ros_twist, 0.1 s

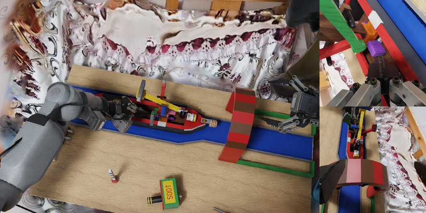R 499 -189 448, 42 70 -58, 90 -24 37, 90. L 568 114 180, 22 -70 -68, -55 49 -68, 0. Camera 106 59 1290, 40 1 -92, 3 -100 0

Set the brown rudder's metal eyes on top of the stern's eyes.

right_twist: {linear: {x: 0.000, y: 0.000, z: 0.000}, angular: {x: 0.00, y: 0.00, z: 0.00}}
right_gripper: {position: 0.090}
left_twist: {linear: {x: -0.012, y: 0.048, z: 0.044}, angular: {x: 0.00, y: 0.00, z: 0.00}}
left_gripper: {position: 0.000}
